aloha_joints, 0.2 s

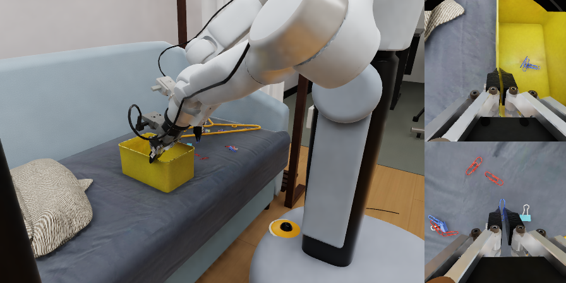R joints 9 85 -91 53 31 -26 -43, 483 28 45, -2 8 -100, 96 29 0, 6. L joints 68 -44 -2 -99 -60 27 -27, 430 307 88, 59 -1 -81, -2 -100 0, 3. Camera -156 846 484, 53 -75 -40, -82 -58 0
[1.193, -0.767, -0.034, -1.735, -1.046, 0.476, -0.464, 0.03, 0.149, 1.491, -1.588, 0.930, 0.541, -0.456, -0.756, 0.06]

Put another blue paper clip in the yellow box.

[1.193, -0.767, -0.034, -1.735, -1.046, 0.476, -0.464, 0.00, 0.155, 1.478, -1.574, 0.952, 0.547, -0.474, -0.750, 0.00]
